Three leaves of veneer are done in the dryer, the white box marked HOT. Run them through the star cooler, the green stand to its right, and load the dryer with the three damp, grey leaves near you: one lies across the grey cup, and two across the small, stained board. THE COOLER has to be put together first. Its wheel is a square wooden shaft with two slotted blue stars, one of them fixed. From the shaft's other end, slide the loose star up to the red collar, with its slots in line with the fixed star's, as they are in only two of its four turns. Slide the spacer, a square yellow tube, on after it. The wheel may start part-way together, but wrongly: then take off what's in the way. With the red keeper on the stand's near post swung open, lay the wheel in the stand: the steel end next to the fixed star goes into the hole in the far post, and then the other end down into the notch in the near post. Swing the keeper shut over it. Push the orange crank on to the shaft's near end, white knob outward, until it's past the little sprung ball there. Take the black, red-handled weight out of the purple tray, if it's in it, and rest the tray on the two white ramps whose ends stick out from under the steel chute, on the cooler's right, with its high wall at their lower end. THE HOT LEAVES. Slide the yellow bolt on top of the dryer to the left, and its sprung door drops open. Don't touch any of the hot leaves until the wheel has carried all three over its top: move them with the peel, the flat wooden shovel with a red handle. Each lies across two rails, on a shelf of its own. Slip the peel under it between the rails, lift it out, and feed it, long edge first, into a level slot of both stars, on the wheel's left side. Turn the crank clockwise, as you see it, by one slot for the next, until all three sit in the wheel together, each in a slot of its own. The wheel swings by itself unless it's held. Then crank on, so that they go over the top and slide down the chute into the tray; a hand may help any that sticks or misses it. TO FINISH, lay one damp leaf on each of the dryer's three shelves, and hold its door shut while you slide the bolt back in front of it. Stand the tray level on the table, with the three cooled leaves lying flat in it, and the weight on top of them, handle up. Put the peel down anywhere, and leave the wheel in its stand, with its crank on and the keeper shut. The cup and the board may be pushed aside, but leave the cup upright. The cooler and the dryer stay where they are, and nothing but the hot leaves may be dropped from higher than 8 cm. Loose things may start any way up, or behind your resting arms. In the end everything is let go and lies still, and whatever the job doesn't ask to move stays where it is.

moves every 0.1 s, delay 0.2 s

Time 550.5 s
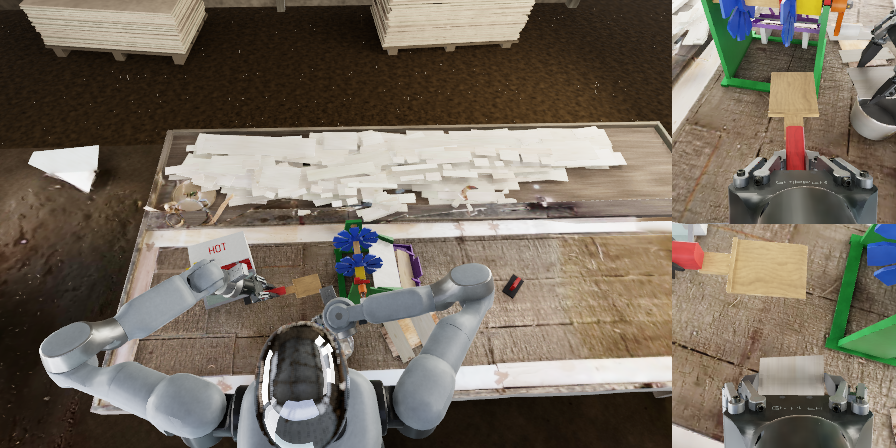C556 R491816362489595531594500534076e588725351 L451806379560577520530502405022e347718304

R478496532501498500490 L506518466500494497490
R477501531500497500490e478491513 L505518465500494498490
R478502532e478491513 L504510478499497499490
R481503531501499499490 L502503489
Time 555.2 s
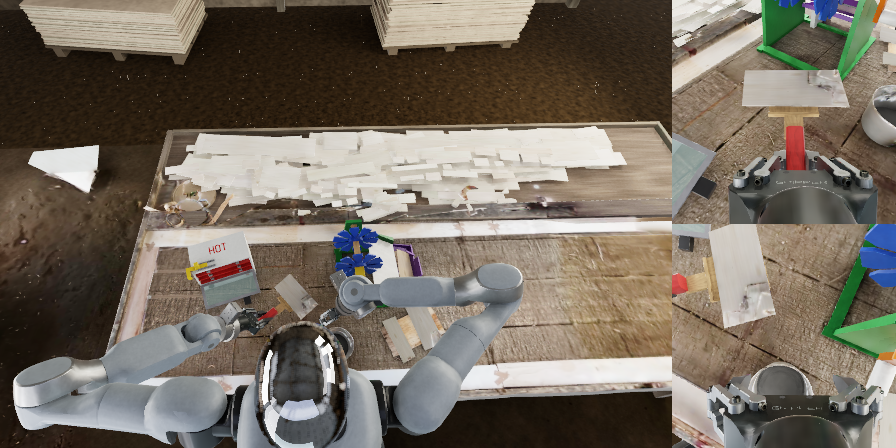C556 R501808357484598512587509548097e601711343 L444815365549575545568500426022e343715285

R520500486499500499500 L493500500500492500490
R528500486499500498500 L490500501500489500490
R534501483499501498500 L488500500499488500490
R521500490 L493501498499493499490
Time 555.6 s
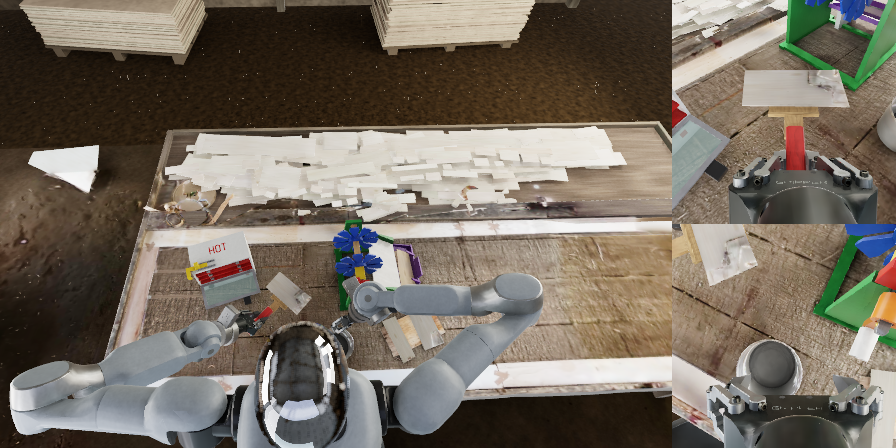C556 R511808351485598510587509548097e608708334 L440815366542575552577501436022e343714283

R521501492501502498500e511490481 L493500500500493500490
R529501495502502497500e514490475 L489500500500490500490
R536502494502503496500 L489499500500489500490
R523502496502502498500 L493501499500493500490
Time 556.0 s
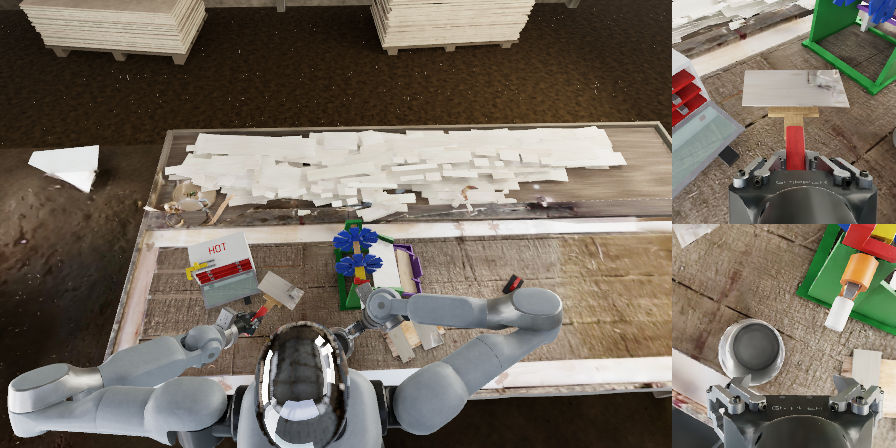C556 R522809347488599510588506546097e615707324 L436815366535575556585500447022e342713282

R523502499503503497500 L494500500500493500490
R530504501504505496500 L490500501500489500490
R536505502505506495500 L490499501500488500490
R522503500503503497500e507497480 L496500499499493500490
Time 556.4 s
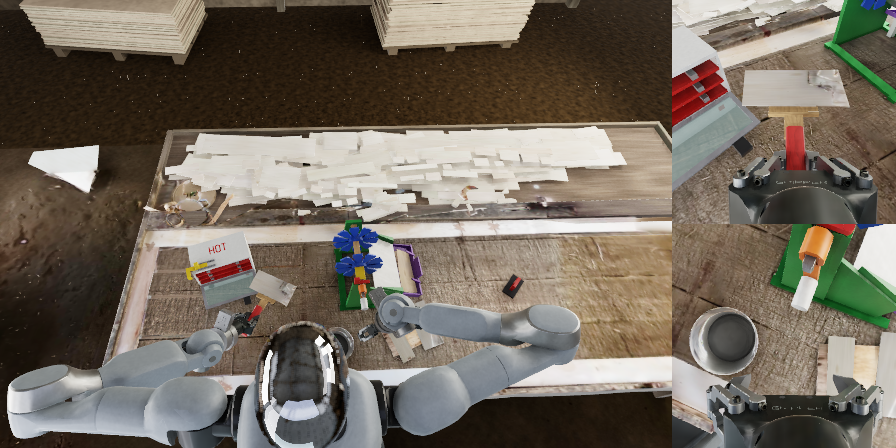C556 R534810347493599515591500542097e621707313 L432815367527575561591500459022e342713281

R521504502504503497500 L495500500499494500490
R528504510507505496500 L491499502500491500490
R534506509507507495500 L490498503501488500490
R522505505504505497500 L495499500500493500490
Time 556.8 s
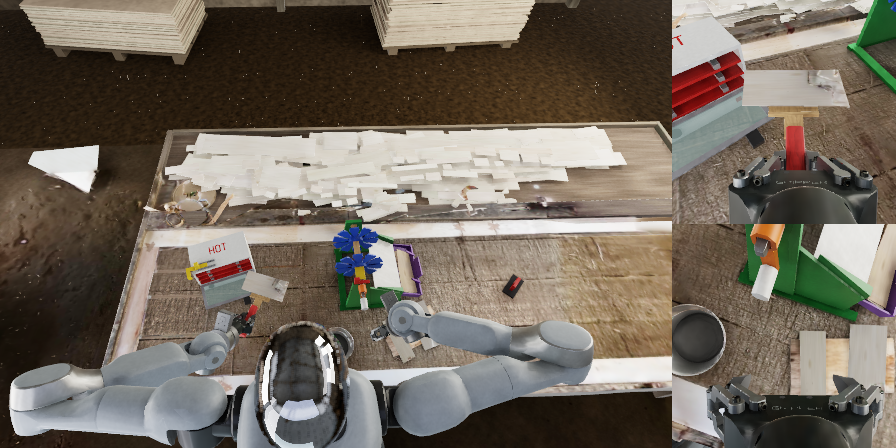C556 R545812349500597522593491537097e624707303 L428815368519575563596500472022e343714282

R521506506503504497500 L495500499500493500490
R528507512505505497500 L490500501500489500490
R534509513506506496500 L491500501499488499490
R522507507504504498500 L495500500500493500490
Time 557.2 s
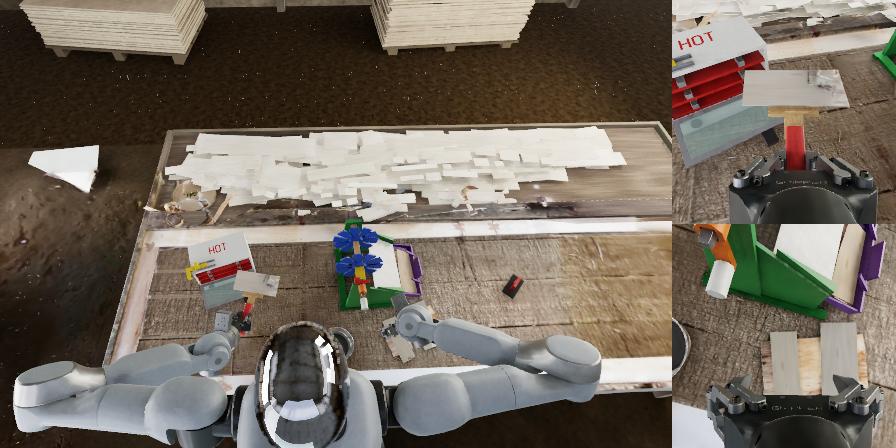C556 R555814353507595530594484530097e626709295 L424814369509575566599500485022e343715284

R520509508503503499500 L494498502501493500490
R525511514504503500500 L492499502500490500490
R531514517504503499500 L490499502499489500490
R521510510502503499500 L495498502500494500490e501508502
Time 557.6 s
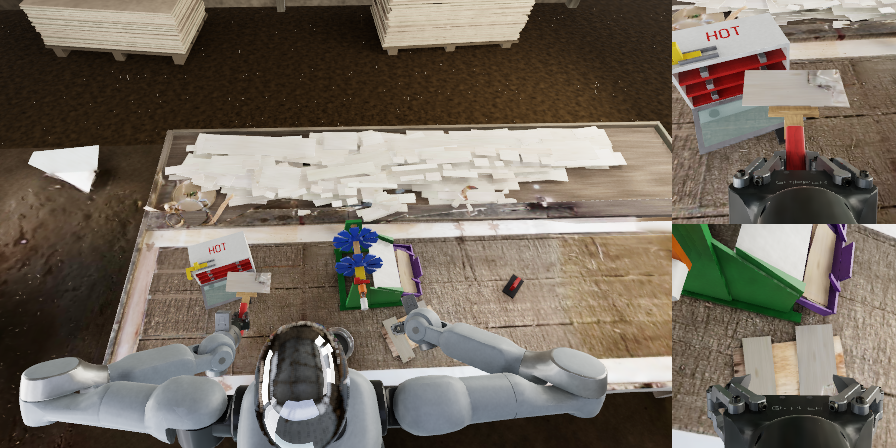C556 R565817358511593536595479524097e627710288 L421814370501575566600500499022e343717287

R515513513500500503500 L494497503501493500490e501509502
R514518520500497506500 L491499502500489500490
R522519523500498505500 L491498503500489500490
R516514515500499503500 L494499503500493500490
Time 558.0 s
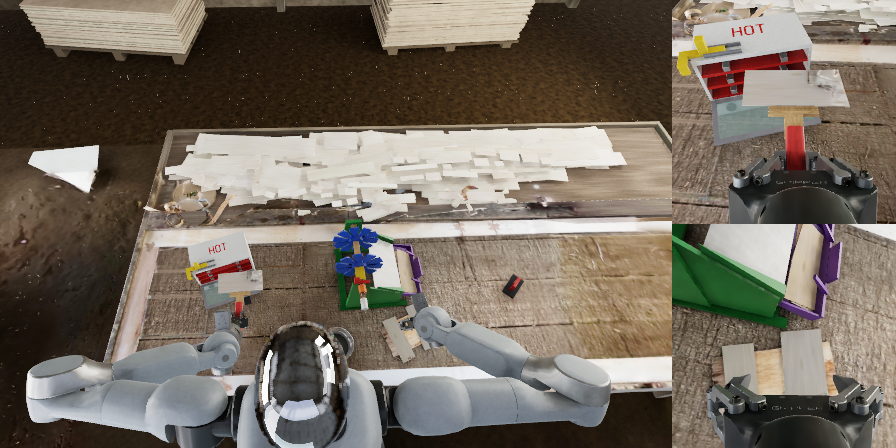C556 R572823364508592538595482524097e627711285 L417814370492575566599500512022e344720289

R511512513499498503500 L494499503500494500490
R505512512499497505500 L494498503501494500490
R507510514499497504500 L494498504501495500490
R506509511499498503500 L495499503500496500490
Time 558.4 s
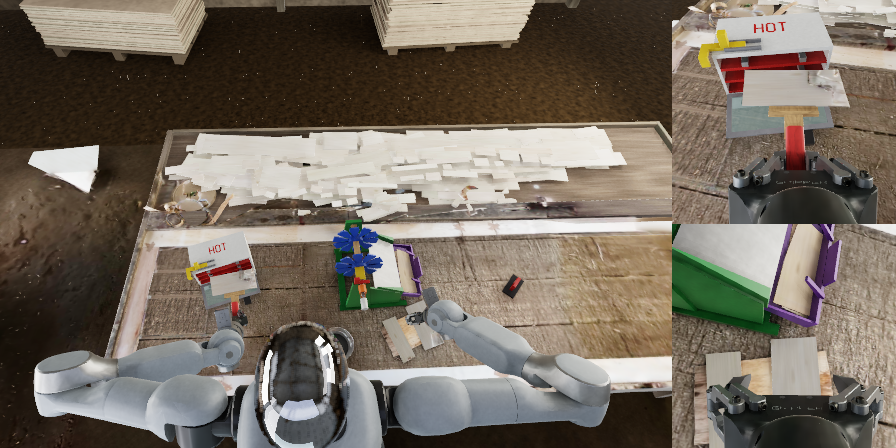C556 R577828370500593537595488527097e627711285 L414813371485575564597500523022e345723292

R504507509499498502500 L496499502500496501490
R503506507499499502500 L497498503501497501490
R502504506500499502500 L498498503501497500490
R502504506500499502500 L497498503
